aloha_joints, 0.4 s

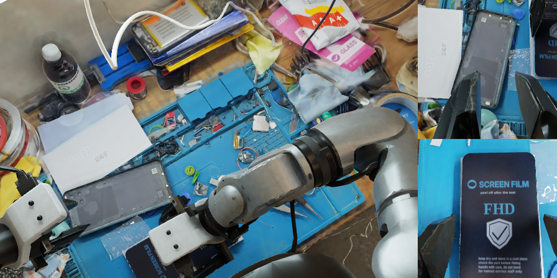R joints -56 -38 65 -31 52 56 7, 170 38 25, 0 61 -79, 100 -1 -1, 79. L joints -37 69 -21 -6 -23 24 -73, 271 134 99, 7 -69 -72, -100 -7 -3, 30. Camera 104 23 697, 27 -16 -95, -51 -86 0
[-0.653, 1.201, -0.372, -0.112, -0.404, 0.423, -1.270, 0.38, -0.985, -0.671, 1.142, -0.533, 0.900, 0.977, 0.117, 0.99]

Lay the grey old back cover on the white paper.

[-0.827, 1.006, -0.666, -0.092, -0.176, 0.432, -1.324, 0.32, -1.031, -0.679, 1.033, -0.608, 1.046, 1.101, 0.066, 1.00]
